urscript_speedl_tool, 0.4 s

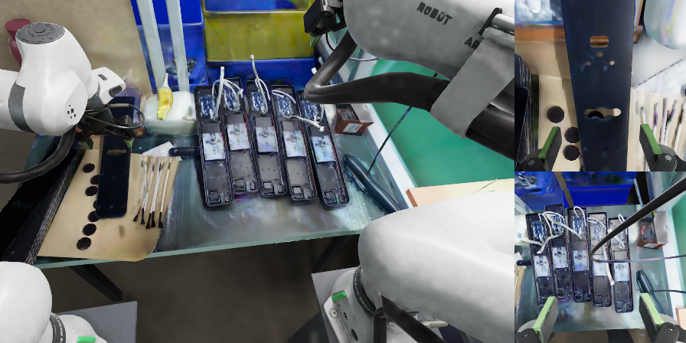R 166 295 501, -8 86 50, 99 1 14, 91. L -328 632 514, -2 99 15, 99 0 13, 90. Camera 711, 6 81 58, 100 -8 0

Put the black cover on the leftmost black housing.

speedl(in_tool([0.000, 0.000, 0.000, 0.00, 0.00, 0.00]), a=5) # right
rq_move(0) # right
speedl(in_tool([0.001, 0.001, 0.000, 0.00, 0.00, 0.00]), a=5) # left
rq_move(0) # left
